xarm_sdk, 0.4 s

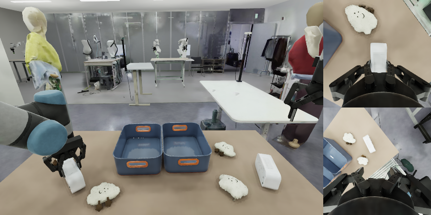R 329 -404 310, 2 0 -100, -67 -74 -2, 85. L 434 327 62, 0 1 -100, -69 72 1, 43. Camera -27 -24 505, 92 1 -38, 1 -100 -1
right.set_servo_cartesian([329.2, -404.1, 309.8, -179.1, -0.9, -42.2])
right.set_gripper_position(849)
left.set_servo_cartesian([434.1, 327.4, 62.0, 179.7, 0.1, -136.5])
left.set_gripper_position(434)

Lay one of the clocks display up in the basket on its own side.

right.set_servo_cartesian([329.2, -404.1, 309.7, -179.1, -0.8, -42.2])
left.set_servo_cartesian([451.3, 307.6, 146.7, 189.1, 3.4, -128.7])
left.set_gripper_position(34)
